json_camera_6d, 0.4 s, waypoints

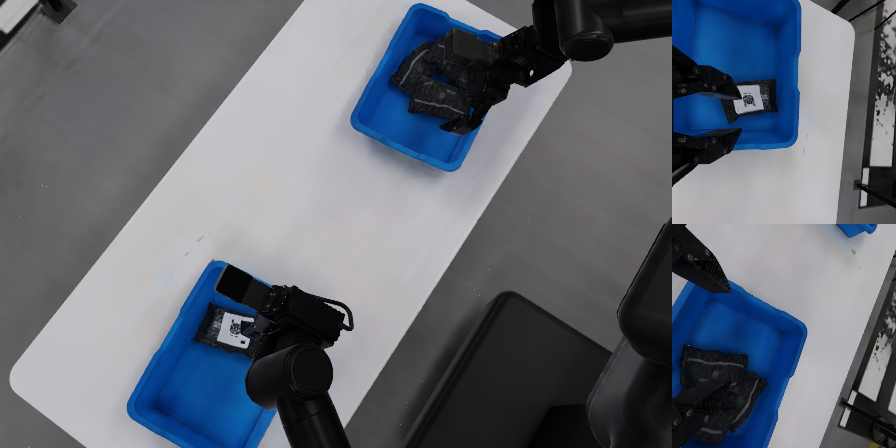R 198 -226 1280, -50 21 84, 6 -96 27, 104. L -142 156 1173, -43 9 90, 41 -87 28, 39. Camera 1298, 0 -28 -96
{"right": {"position": [0.198, -0.226, 1.280], "rotation": [-0.864, -0.190, -0.466, 0.064, -0.960, 0.273], "gripper": 0.104}, "left": {"position": [-0.142, 0.156, 1.173], "rotation": [-0.804, -0.492, -0.333, 0.412, -0.866, 0.284], "gripper": 0.039}}

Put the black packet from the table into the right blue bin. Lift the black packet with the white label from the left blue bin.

{"right": {"position": [0.198, -0.227, 1.279], "rotation": [-0.864, -0.189, -0.466, 0.064, -0.960, 0.272], "gripper": 0.104}, "left": {"position": [-0.176, 0.199, 1.249], "rotation": [-0.886, -0.368, -0.283, 0.292, -0.915, 0.279], "gripper": 0.090}}
